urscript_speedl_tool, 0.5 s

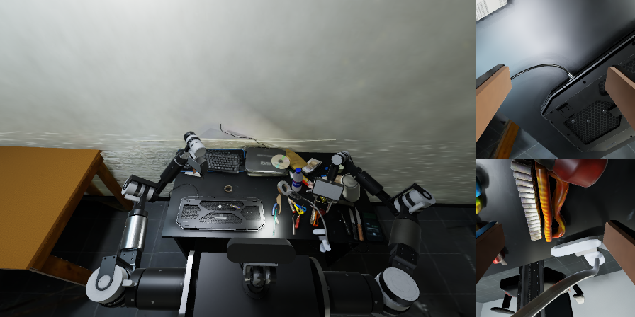R 470 1051 531, -13 88 -47, 91 -8 -40, 65. L -203 967 686, 0 100 0, 75 0 -66, 59. Camera 1129, 1 77 64, 100 -2 0

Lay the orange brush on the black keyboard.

speedl(in_tool([0.015, -0.013, 0.084, 0.00, -0.05, 0.05]), a=5) # right
rq_move(36) # right
speedl(in_tool([0.000, 0.000, 0.000, 0.00, 0.00, 0.00]), a=5) # left
rq_move(47) # left
